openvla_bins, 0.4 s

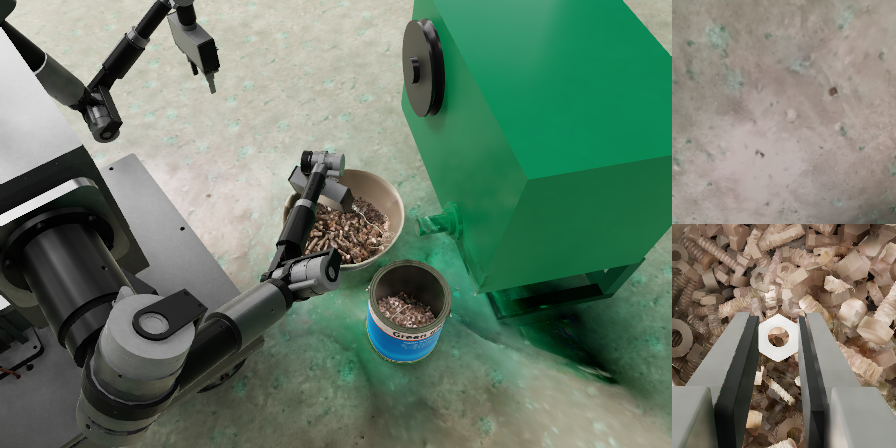R -17 -48 1484, 16 31 94, 87 40 -28, 12. L -347 -378 1434, 1 56 83, 62 65 -45, 82. Camera 1294, 0 -57 -82

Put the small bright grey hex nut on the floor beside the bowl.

124 132 122 129 126 124 0 128 128 128 128 128 128 255
